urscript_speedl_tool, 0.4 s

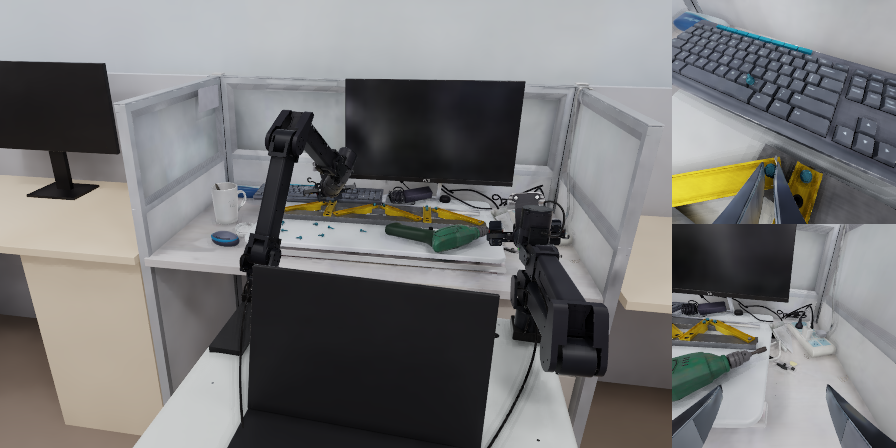R 459 482 1133, 21 11 97, 98 -11 -19, 88. L -34 554 1524, -25 63 73, 95 -1 33, 9. Camera 593, 0 39 92, 100 -1 0

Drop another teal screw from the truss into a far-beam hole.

speedl(in_tool([0.000, 0.000, 0.000, 0.00, 0.00, 0.00]), a=5) # right
rq_move(0) # right
speedl(in_tool([0.000, 0.000, 0.000, 0.00, 0.00, 0.00]), a=5) # left
rq_move(255) # left
